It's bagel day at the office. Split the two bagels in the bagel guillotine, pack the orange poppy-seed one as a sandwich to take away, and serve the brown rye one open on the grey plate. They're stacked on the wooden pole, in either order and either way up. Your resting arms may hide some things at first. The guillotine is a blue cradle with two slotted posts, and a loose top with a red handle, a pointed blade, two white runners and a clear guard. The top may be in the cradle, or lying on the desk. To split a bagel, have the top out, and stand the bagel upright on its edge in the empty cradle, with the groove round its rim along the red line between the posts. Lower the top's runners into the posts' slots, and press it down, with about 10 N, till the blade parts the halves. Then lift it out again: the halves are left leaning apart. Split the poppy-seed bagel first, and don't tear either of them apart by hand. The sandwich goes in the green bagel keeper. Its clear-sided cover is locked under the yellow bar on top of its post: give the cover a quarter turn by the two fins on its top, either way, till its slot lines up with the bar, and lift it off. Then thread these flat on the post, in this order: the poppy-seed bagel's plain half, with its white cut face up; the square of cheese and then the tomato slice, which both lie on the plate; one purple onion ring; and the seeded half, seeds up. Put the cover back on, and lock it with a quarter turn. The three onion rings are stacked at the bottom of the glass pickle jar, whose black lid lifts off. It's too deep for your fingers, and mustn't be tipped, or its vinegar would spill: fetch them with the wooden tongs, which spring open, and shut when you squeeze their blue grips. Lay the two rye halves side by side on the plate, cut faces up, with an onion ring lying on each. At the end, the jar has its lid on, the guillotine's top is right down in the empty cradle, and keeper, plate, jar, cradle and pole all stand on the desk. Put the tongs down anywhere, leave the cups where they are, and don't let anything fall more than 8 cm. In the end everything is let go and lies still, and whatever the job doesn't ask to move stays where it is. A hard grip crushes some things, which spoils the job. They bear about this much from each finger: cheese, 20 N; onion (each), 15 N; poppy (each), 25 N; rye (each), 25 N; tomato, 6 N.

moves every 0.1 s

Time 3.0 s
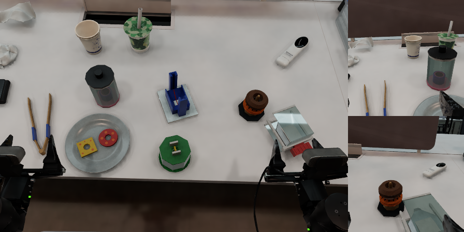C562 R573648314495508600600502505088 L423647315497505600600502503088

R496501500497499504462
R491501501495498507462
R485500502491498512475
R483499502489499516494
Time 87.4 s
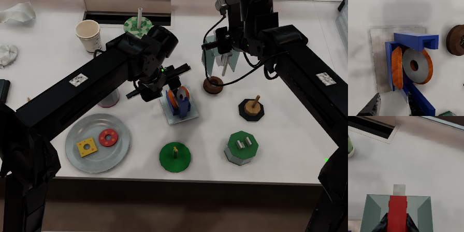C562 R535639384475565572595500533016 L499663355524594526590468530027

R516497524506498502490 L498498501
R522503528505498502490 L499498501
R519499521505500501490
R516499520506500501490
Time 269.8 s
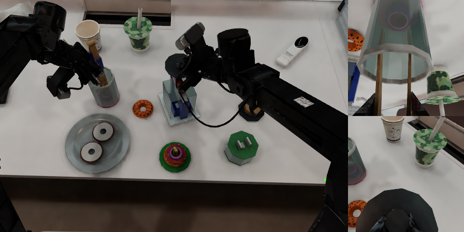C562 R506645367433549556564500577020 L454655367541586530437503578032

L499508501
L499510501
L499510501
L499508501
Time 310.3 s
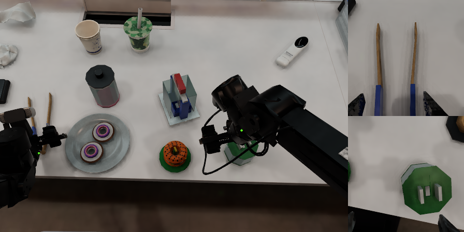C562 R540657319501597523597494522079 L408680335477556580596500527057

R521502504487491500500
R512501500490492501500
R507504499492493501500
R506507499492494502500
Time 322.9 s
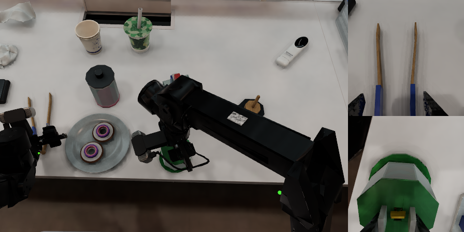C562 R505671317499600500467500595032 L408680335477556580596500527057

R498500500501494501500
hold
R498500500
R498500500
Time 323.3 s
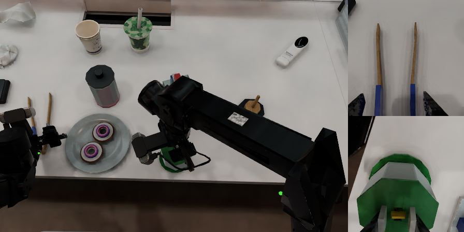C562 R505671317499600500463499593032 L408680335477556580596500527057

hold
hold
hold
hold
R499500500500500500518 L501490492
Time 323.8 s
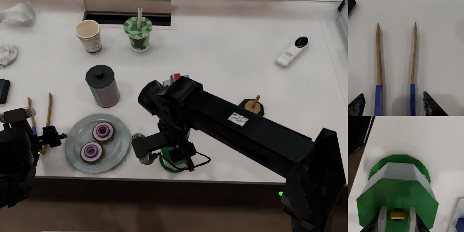C562 R505671317498600501462499593035 L408679334477555580596500527057

R499500500500500500518 L503479485
R500492500499501500511 L503476479
R501485500 L503480477496500500500
R503476497 L501491485496499500500
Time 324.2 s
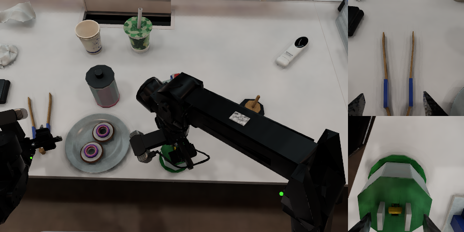C562 R504667317498600501462498593049 L410669328478554581596500527057

R506473495 L500500493497499500500
R506477496 L499504497
R508483493 L499501499
R510487491 L499501499
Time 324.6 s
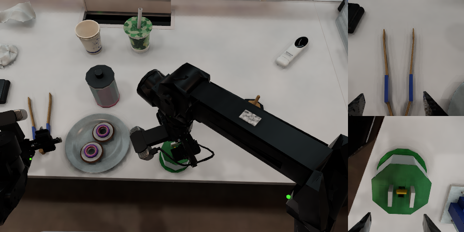C562 R506660316498600501462498593049 L410669327477556580596500527057

R510487491
R509490493
R508493494
R507494494
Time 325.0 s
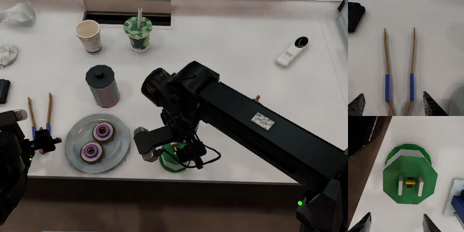C562 R508656314498600501462498593049 L410670327477556580596501527057

R506494494
R506494494
R506494495
R505496496
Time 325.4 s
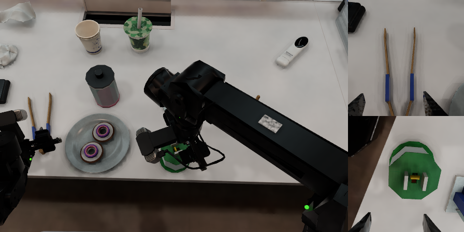C562 R509654312498600501462498593049 L410670327477556580596501528057

R504498497
R503499498
R502499498
R502499498
R502499499
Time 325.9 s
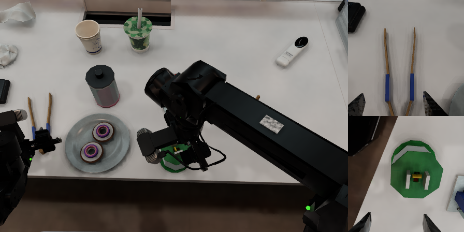C562 R510654312498600501462499593049 L410670327477556580596501528057

R502499499
hold
hold
hold
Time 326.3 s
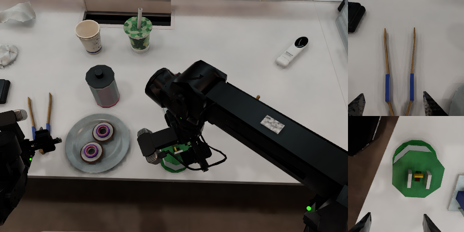C562 R510654311498600500463499593049 L410670327477556580596501528057

hold
hold
hold
hold
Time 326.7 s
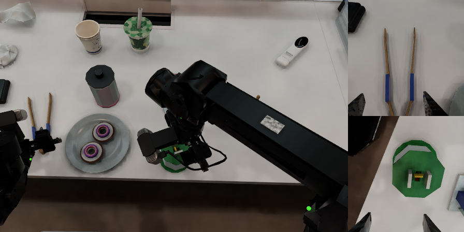C562 R510654311498600500463499593049 L410670327477556580596501528057

hold
hold
hold
hold
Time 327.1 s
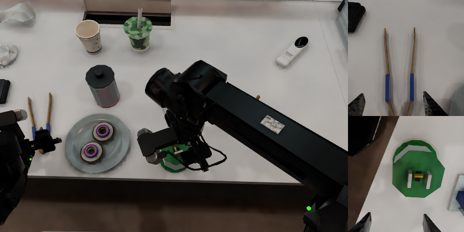C562 R510654311498600500463499593049 L410670327477556580596501528057

hold
hold
hold
hold
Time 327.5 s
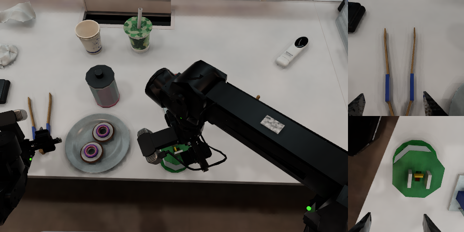C562 R510654311498600500463499593049 L410670327477556580596501528057

done
